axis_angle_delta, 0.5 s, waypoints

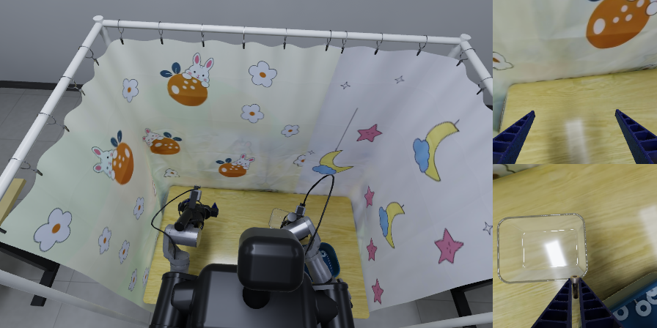R 383 -199 106, 43 -12 -90, -29 -96 -1, 11. L 437 226 241, 81 -11 -58, -13 -99 1, 103. Camera -122 40 1386, 56 0 -83, 4 -100 3

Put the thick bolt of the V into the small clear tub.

right position: 4.5 2.5 -3.4; rotation: 0.07 0.59 0.80 1.4; gripper: 0.0
